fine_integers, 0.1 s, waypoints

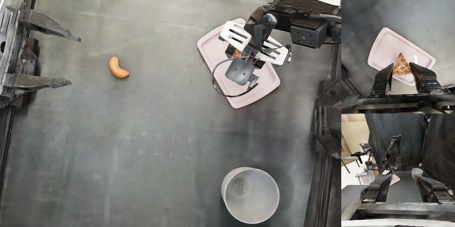R 8 -169 313, 2 100 -1, 100 -2 0, 62. L -111 159 45, 17 -5 -98, -32 -95 0, 45. Camera 96 10 735, -6 -1 -100, -15 99 0
800,-16887,31255,-12291,-12035,-12141,6200,-11088,15909,4539,30646,-5050,2700,4532

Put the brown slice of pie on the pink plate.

798,-16875,31256,-12292,-12035,-12139,6200,-11217,16110,4164,30883,-4991,2631,0
